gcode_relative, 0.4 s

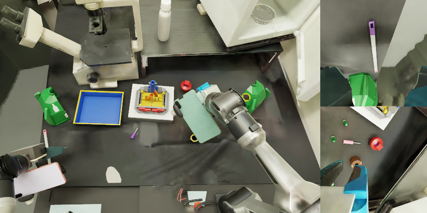R 359 -226 176, 57 -6 -82, 76 44 49, 22. L 240 360 70, 36 9 -93, -16 99 4, 24. Camera -2 10 846, 45 -10 -89, -12 -99 5

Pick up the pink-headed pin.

T1 G91 G1 X10.7 Y-1.0 Z-28.6 A19.8 B5.8 C-25.0 S20.9
T2 G91 G1 X-0.5 Y-0.2 Z-2.7 A-0.2 B0.6 C0.1 S23.5
